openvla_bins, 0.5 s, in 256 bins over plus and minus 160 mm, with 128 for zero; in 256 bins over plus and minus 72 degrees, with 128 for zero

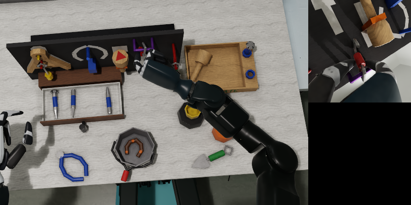R -33 -139 1107, -50 -74 45, -82 23 -53, 15, tips -7 76 198, 0 110 196, -12 80 139, -35 88 135, -57 99 133. L -326 39 1024, 67 -52 53, -40 -85 -33, 23, tips -16 85 185, -7 161 173, 5 111 123, 28 117 119, 51 127 115. Camera 1231, 0 -30 -95

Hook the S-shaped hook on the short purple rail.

127 130 124 129 128 128 99 128 125 129 128 130 129 128 128 128 128 128 128 128 128 128 128 128 128 128 128 128 77 128 128 128 128 128 128 128 128 128 128 128 128 128 128 128
